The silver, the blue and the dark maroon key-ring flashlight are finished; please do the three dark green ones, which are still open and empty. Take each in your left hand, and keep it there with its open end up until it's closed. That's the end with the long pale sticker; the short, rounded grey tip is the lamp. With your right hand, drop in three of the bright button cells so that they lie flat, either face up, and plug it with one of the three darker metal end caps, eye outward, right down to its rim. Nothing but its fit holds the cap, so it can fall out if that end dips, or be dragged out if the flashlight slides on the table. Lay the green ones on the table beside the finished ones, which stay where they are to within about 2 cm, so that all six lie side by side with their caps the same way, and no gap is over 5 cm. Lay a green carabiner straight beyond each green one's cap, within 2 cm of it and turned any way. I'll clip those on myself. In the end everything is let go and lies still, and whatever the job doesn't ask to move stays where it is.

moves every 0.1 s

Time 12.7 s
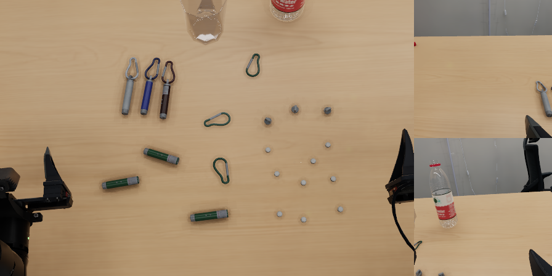C569 R567673317488500599599511512087 L417683315491512599600504508088

R498500501496500499460 L503500500496500499460
R496501502492500498460 L506501500492500499460
R490500504483500497460 L511500498481499498460
R486501505475500496463 L516501497472499497472
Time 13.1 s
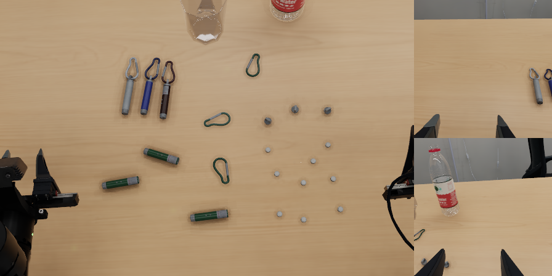C569 R563673318487517598599510512033 L421683315494529595600504506037

R484503506467506496476 L520503496465505499484
R484507506463512496491 L521507494461512500495
R486508505461524500500 L526508492459525504500
R488508503460534503500 L529508490459536507500
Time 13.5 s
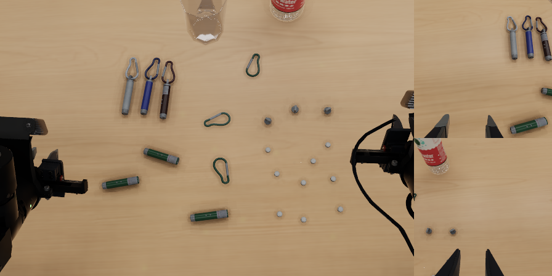C569 R555674321503561579599507491017 L430684314509572569599503484027

R489508500461542508500 L530507488460544513500
R489508497462546512500 L529506486461548517500
R487513495464547518500 L526508485466549524500
R484519494466547523500 L524511484469549527500
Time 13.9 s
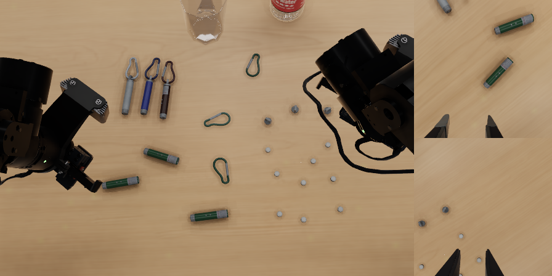C569 R548677324522592533578504437017 L441686313515597518572502430027

R482530494473546526500 L520521485478547527500
R479538496479545525500 L517531487486545524500
R478543499488543520500 L513536491493537515500
R477545504494543514500 L511537496498528508500
